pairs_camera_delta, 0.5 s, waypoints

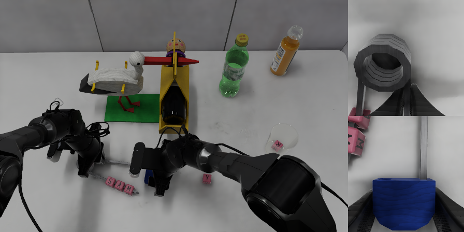R -53 155 892, -35 39 85, 13 -88 46, 54. L -205 119 909, 17 48 86, 14 -87 46, 6. Camera 879, 0 -46 -89

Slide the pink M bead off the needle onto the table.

R: position x=+9 y=+2 z=+0 rotation rx=+0.3 ry=+0.9 rz=-1.5 grip=+16 | L: rotation rx=+0.1 ry=+0.3 rz=-0.2 grip=-6
